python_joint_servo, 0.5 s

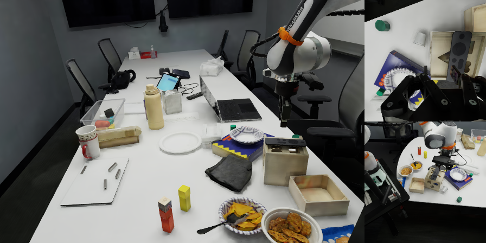R joints -41 17 8 -132 -4 151 -63, 449 -296 205, 2 -2 -100, -51 86 -3, 53. Camera 86 540 625, 68 -61 -42, -70 -71 -8
arm.servo_j([-0.719, 0.297, 0.133, -2.298, -0.075, 2.635, -1.104])
arm.gripper.move(0.053)

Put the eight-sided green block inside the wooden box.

arm.servo_j([-0.787, 0.430, 0.108, -2.086, -0.058, 2.529, -1.206])
